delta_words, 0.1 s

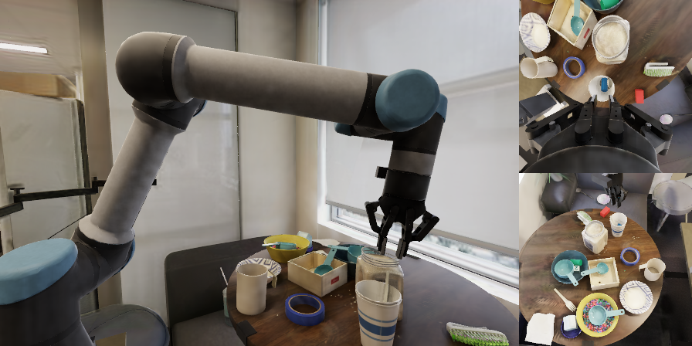R 268 194 499, -16 99 4, 95 16 -26, 26. Camera 409, 0 8 100, 100 1 0

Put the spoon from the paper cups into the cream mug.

R right 2 down 14 near 3 ccw 1 open 1
